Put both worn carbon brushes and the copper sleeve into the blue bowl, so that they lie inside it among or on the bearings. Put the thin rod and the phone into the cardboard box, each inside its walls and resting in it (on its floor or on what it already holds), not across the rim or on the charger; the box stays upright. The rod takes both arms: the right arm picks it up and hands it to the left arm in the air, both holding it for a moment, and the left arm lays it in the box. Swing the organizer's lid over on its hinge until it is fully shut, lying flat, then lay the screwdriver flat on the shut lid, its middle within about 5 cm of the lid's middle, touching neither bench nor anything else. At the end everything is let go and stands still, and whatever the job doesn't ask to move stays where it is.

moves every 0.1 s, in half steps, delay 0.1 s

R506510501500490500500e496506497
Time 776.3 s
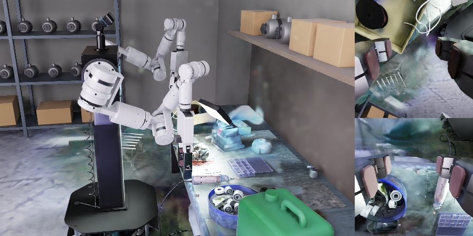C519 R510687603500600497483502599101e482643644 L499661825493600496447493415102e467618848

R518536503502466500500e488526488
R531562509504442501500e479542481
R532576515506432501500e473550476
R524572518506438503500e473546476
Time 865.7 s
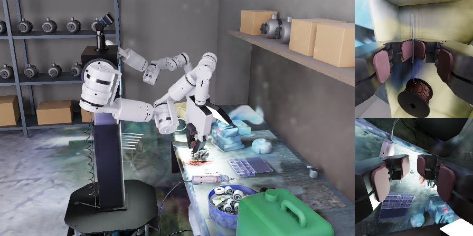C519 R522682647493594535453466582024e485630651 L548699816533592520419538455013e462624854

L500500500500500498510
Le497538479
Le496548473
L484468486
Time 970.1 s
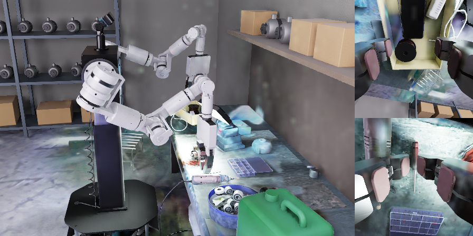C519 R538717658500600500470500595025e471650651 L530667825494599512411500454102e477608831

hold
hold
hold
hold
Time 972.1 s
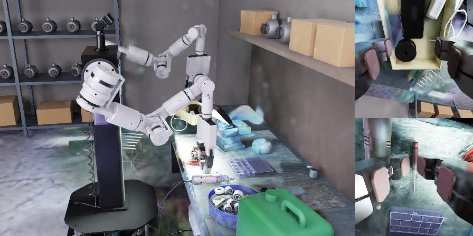C519 R537717658500600500470500595025e471650651 L530667825494599512411500454102e477608831

hold
hold
hold
hold
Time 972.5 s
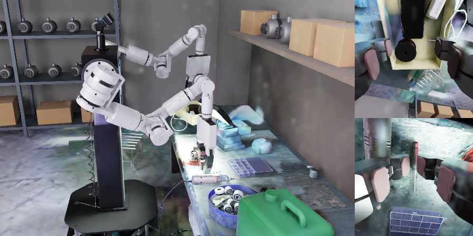C519 R537717658500600500470500595025e471650651 L530667825494599512411500454102e477608831

hold
hold
hold
hold
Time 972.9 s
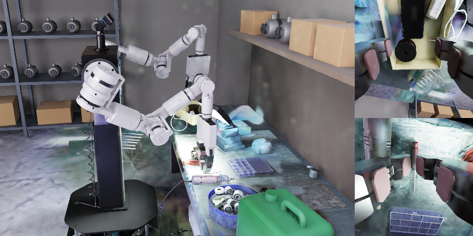C519 R537717658500600500470500595025e471650651 L530667825494599512411500454102e477608831

hold
hold
hold
hold
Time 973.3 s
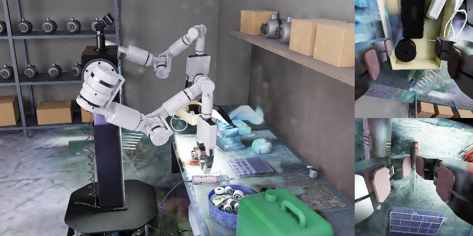C519 R537717658500600500470500595023e471650651 L530667825494599512411500454102e477608831

hold
hold
hold
hold
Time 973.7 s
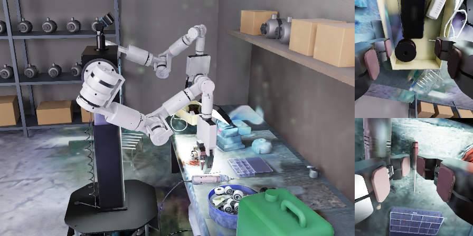C519 R537717658500600500470500595023e471650651 L530667825494599512411500454102e477608831

hold
hold
hold
hold
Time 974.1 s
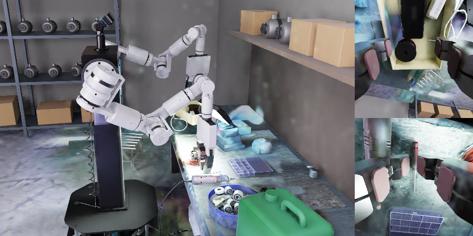C519 R537717658500600500470500595024e471650651 L530667825494599512411500454102e477608831

hold
hold
hold
hold
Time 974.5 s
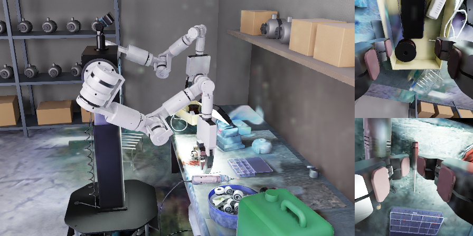C519 R537717658500600500470500595025e471650651 L530667825494599512411500454102e477608831

hold
hold
hold
hold
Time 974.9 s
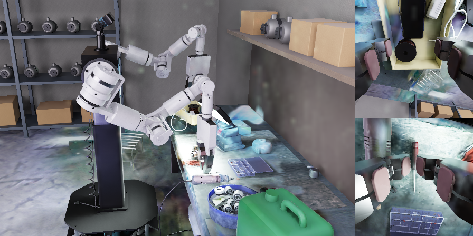C519 R537717658500600500470500595025e471650651 L530667825494599512411500454102e477608831

hold
hold
hold
hold
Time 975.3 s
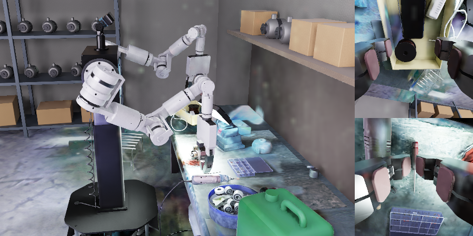C519 R537717658500600500470500595024e471650651 L530667825494599512411500454102e477608831

hold
R500506502
R500510502
R498512502
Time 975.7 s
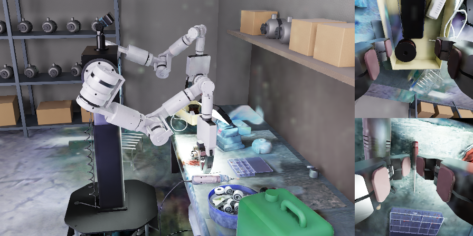C519 R538718658500600500470500595023e470650651 L530667825494599512411500454102e477608831

R497510504500500500505e483494522
R500506502e482490524
R497506508
R498508502
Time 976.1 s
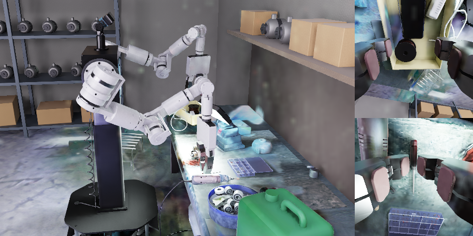C519 R538719659501600500470500595023e468649653 L530667825494599512411500454102e477608831

R498508500
R500506500
R500506500
R500506500
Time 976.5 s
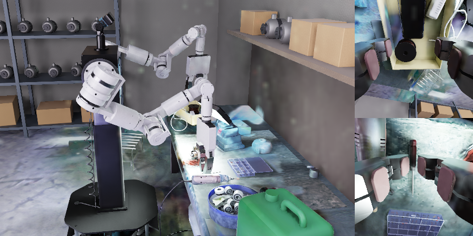C519 R538720659500600500470500595023e468650654 L530667825494599512411500454102e477608831

hold
R500504500
R500504500
R500504500
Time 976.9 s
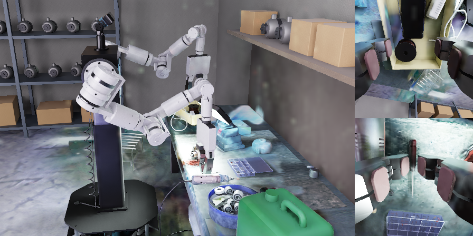C519 R538721659500600500470500595022e467650653 L530667825494599512411500454102e477608831

R500506500
R498506500
R500504500
R500504500
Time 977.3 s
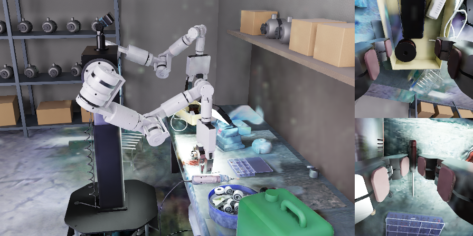C519 R537722659500600500470500595023e467650653 L530667825494599512411500454102e477608831

R500504500
R500504500
hold
hold
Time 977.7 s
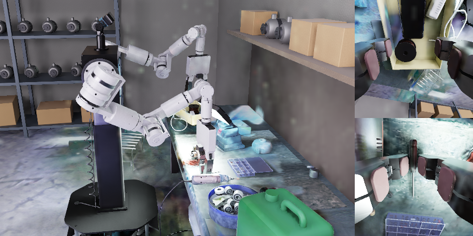C519 R538723659500600500470500595027e467651653 L530667825494599512411500454102e477608831

hold
hold
hold
hold
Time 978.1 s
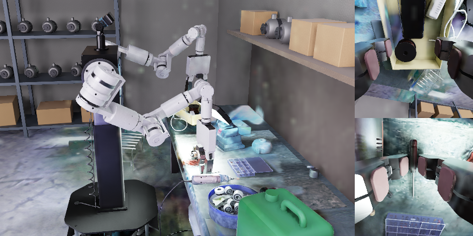C519 R538723659500600500470500595029e467651653 L530667825494599512411500454102e477608831

R500502500500500500495
R500502500500500500492
R500502500500500500495
R500502500
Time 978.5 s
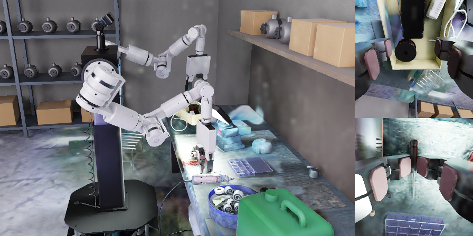C519 R538723660500600500470500595016e467651653 L530667825494599512411500454102e477608831

R500504500
hold
R500504500500500500505
hold
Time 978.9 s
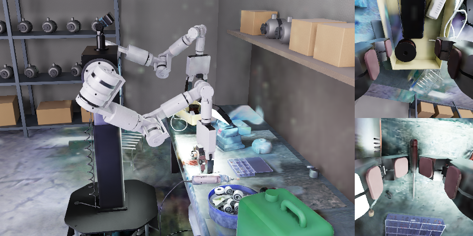C519 R538724659501600500470500595015e467651653 L530667825494599512411500454102e477608831

hold
R498502500500500500505
hold
hold
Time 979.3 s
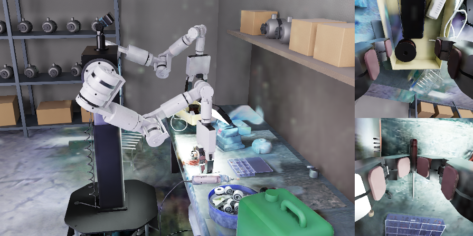C519 R538724659501600500470500595016e467651653 L530667825494599512411500454102e477608831

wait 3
R500492500
R500484500
R502480500
R502478500
R502466500
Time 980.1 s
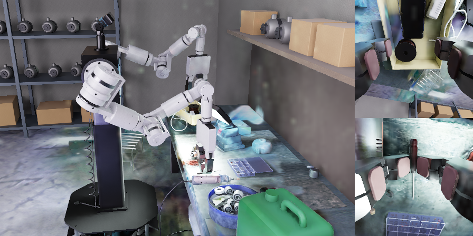C519 R537721659500600500470500595016e468650654 L530667825494599512411500454102e477608831

R500458500
R502472500
R502492500
hold
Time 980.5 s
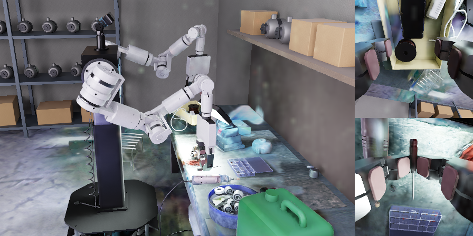C519 R537716659500600500470500596016e470648654 L530667825494599512411500454102e477608831

hold
R520498501503496494500e501502496
R573494497509488481500e506504489
R633482489513478466500e513506482
R667464476510474457500e516508474
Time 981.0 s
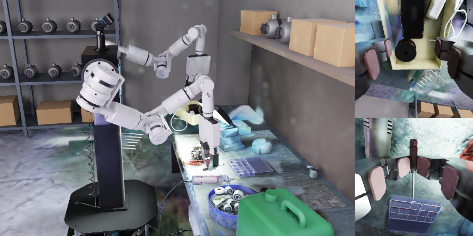C519 R553713659514599506460500592016e471649652 L530667825494599512411500454102e477608831

R670450460507476454500e518508472
R642446452502480458500e514508476
R588460464500488474500e506506485
R533484485501498490500e503502492
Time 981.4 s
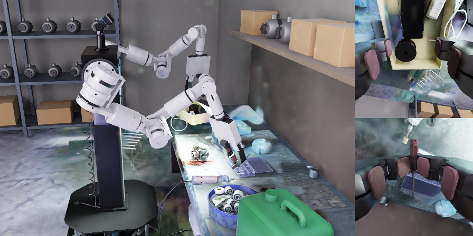C519 R582703651540591513448511585016e473650648 L530667825494599512411500454102e477608831

R507498497
hold
hold
hold
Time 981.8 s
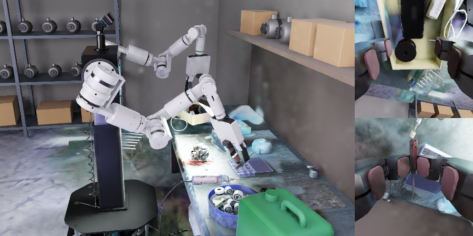C519 R583703650541590513448511585016e473650647 L530667825494599512411500454102e477608831

R504500499498498498500e500502500
R517506494495492495500e496506497
R534514489489486490500e495510495
R551518485486480484500e489516494
R561524481481474481500e485520492
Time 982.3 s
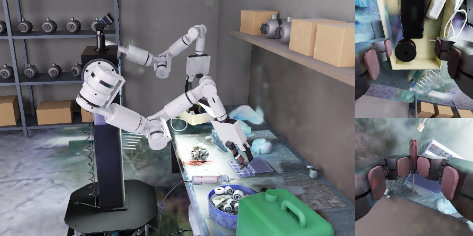C519 R591704649547587512441521578016e472652646 L530667825494599512411500454102e477608831

R570526476475470478500e483522489
R573528474471466476500e480526487
R575528473468464473500e476528486
R573526470464462472500e474528486
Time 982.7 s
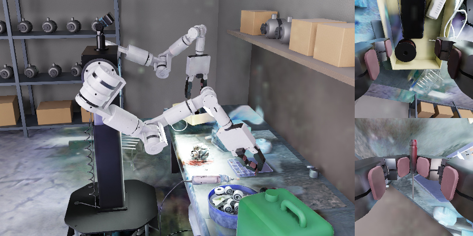C519 R607709644561579508431548554016e468657644 L530667825494599512411500454101e477608831

R569524472461462474500e474528484
R562522475459464474500e476526484
R558516476457466474500e472526486
R546516478459468476500e474524486
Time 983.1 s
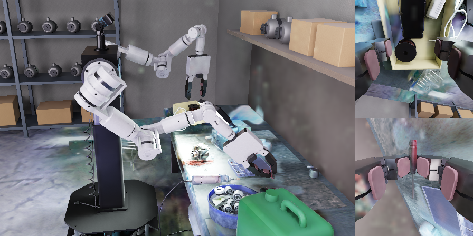C519 R622711639575566504434574515016e462663641 L530667825494599512411500454101e477608831

R539512481461470478500e476522484
R530510486464476483500e478520487
R524506489466480483500e479516489
R517504492472482486500e481514491
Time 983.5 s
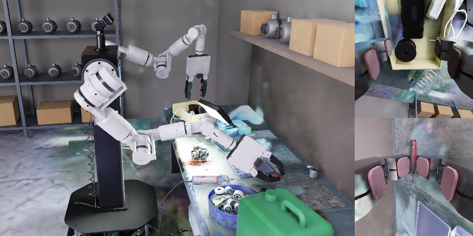C519 R630712636584554502447583481016e458667638 L530667825494599512411500454101e477608831

R509506495481488491500e487510492
R505502495491494495500e492506497
Re496502499
hold
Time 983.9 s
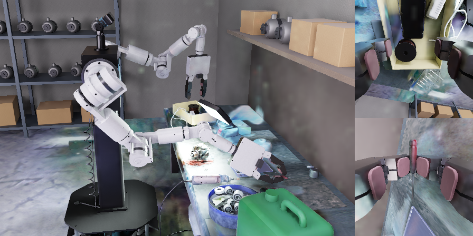C519 R631713635586550502453582469016e456668637 L530667825494599512411500454101e477608831

hold
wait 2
R497510508
R496518514
R494518511
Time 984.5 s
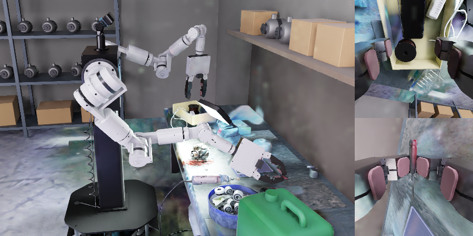C519 R631714636586550502453583469016e455669637 L530667825494599512411500454101e477608831

R496512514
R496514516e494510487
R496512514e495512481
R496506512
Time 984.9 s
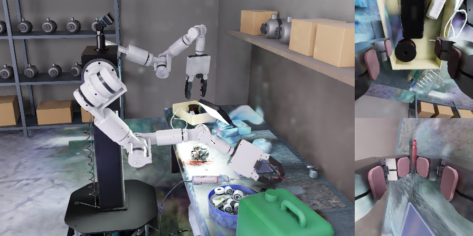C519 R630717639586550502453583470016e454669637 L530667825494599512411500454101e477608831

R496502516
R496500516
R498500514e499506490
R498500514e500508484
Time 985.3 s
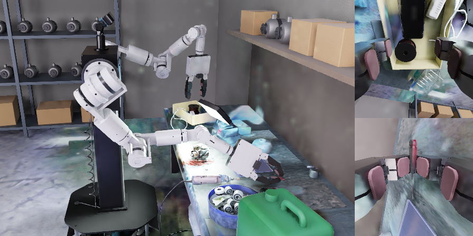C519 R630716642587550502453583470016e453670637 L530667825494599512411500454101e477608831

R499500508
R499500510
R499500510
R499500510
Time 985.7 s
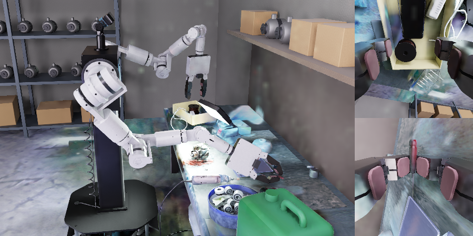C519 R629717644586550502452583470016e453671635 L530667825494599512411500454101e477608831

R499500508e500508484
R499500508e501510480
R500500502
R497500504
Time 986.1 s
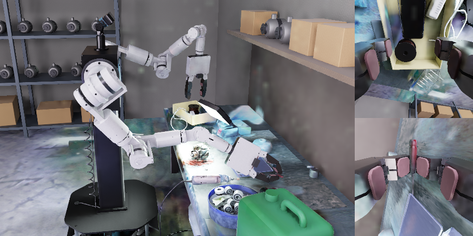C519 R629716646587550502453583469016e453671634 L530667825494599512411500454101e477608831

R497500504
R499500506
R499500506
R499502506e502506486
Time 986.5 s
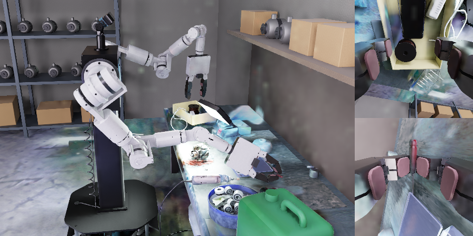C519 R629717646586550502453583470016e453672634 L530667825494599512411500454101e477608831

R499500504e505506482
R500500500
R499500504
R499500506
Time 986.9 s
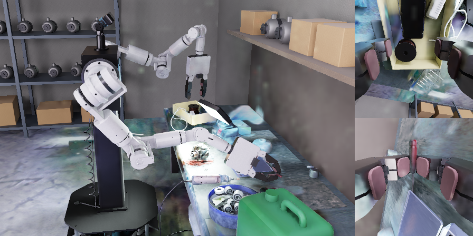C519 R628717647586550502453583470016e453672632 L530667825494599512411500454101e477608831

R499500506
R499500504
R499500504e504504488
Re504504488
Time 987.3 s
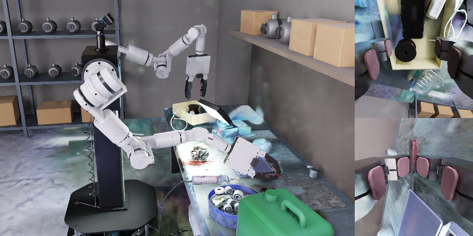C519 R628717649586550502453583470016e453672632 L530667825494599512411500454101e477608831

hold
hold
hold
R499494504500500498500
R499490506503498494500
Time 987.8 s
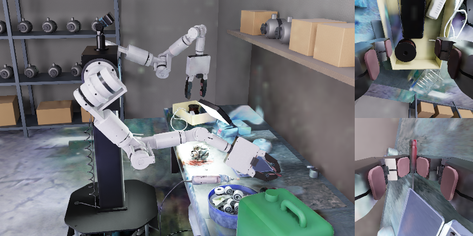C519 R628717649587550502453583470016e453673631 L530667825494599512411500454101e477608831

R495488507503498494500
R493486507503498494500
R495486507
R495492505503500496500
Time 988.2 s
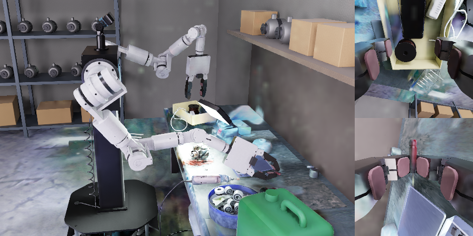C519 R627714650588547505457585471016e450674630 L530667825494599512411500454101e477608831

R495490505e492510483
R493494503500498498500e495510479
R496488501
R496490501500500498500
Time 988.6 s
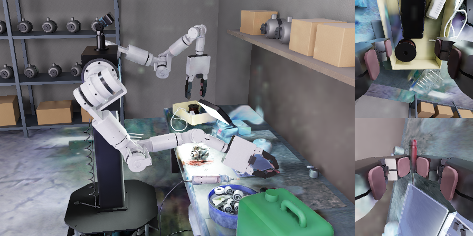C519 R626712651589545506458586471016e449676629 L530667825494599512411500454101e477608831

R495488505503500496500
R493490505
R493490505502500498500
R495486505e494508483
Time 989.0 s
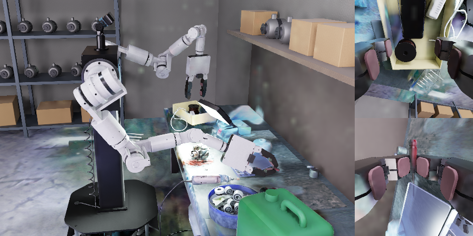C519 R625710652590543506460587472016e448676628 L530667825494599512411500454101e477608831

R495494503e498506484
hold
hold
hold
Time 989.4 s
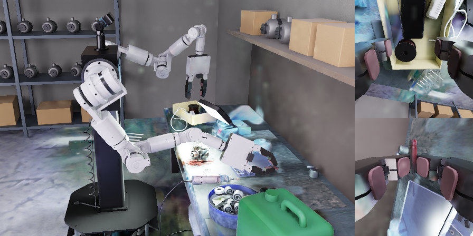C519 R625709653590543506460588472016e447677627 L530667825494599512411500454101e477608831

R497498504501498496500
R495494507503498492500
R493494505503498492500
R493492503503498492500
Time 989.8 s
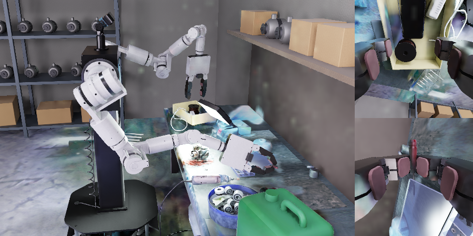C519 R624708654592539508464590474016e445678626 L530667825494599512411500454101e477608831

R492492503
R490496503502500498500e492506485
R492492501504502499500e496506483
R492490499
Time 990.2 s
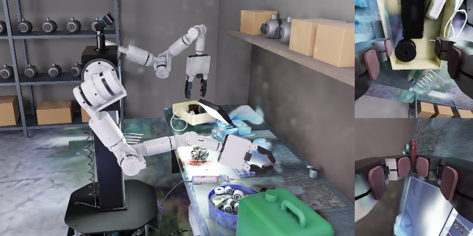C519 R622706655593536509467591476016e442679624 L530667825494599512411500454101e477608831

R492488499
R490490499502502500500
R488490498
R488490498502502500500
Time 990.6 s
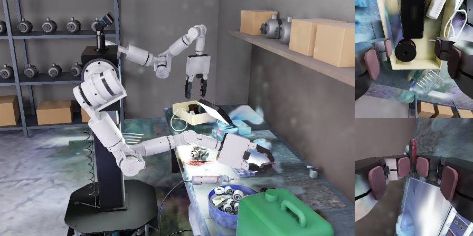C519 R620703654593536508466591477016e441680624 L530667825494599512411500454101e477608831

R488490498502504502500
R486492498503504507500e505502493
R488492500503502508500e516500490
R490490497501502510500
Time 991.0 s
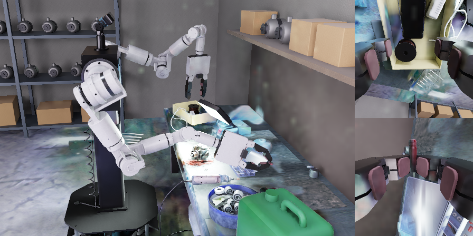C519 R617702653591540506462590479016e441679625 L530667825494599512411500454101e477608831

R488490498500504512500
R488488500500504512500
R488488500500504512500
R488488498502504512500
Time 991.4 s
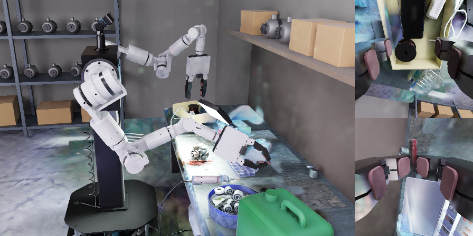C519 R614701652587549504453586480016e446677627 L530667825494599512411500454101e477608831

R488488500502504512500
R488490498502504512500
R486492498500502512500
R486492498500502512500
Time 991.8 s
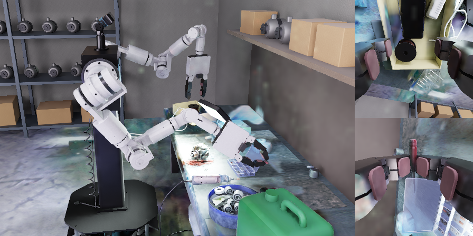C519 R611700651582557502444581482016e451674632 L530667825494599512411500454101e477608831

R486492500502504514500
R486492498502504516500
R486492498501504518500
R486494498501506520500e545454539
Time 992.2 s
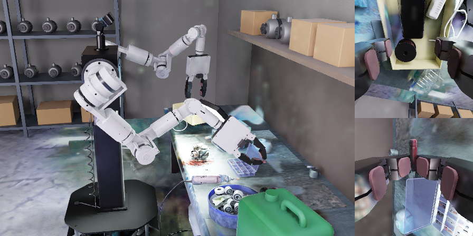C519 R608698650574567500434573485016e459668637 L530667825494599512411500454101e477608831

R484494500501504520500e547450539
R484496502503504521500
R484498500501504520500
R484496500501504520500
